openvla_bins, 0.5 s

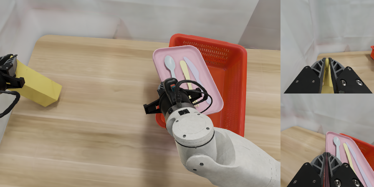R 66 -20 700, -18 -50 85, 95 -30 2, 4. L -335 -89 651, 15 -62 77, 99 16 -6, 9. Camera 802, 0 -41 -91

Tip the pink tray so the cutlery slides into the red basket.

134 110 117 116 93 167 0 128 128 128 128 128 128 0
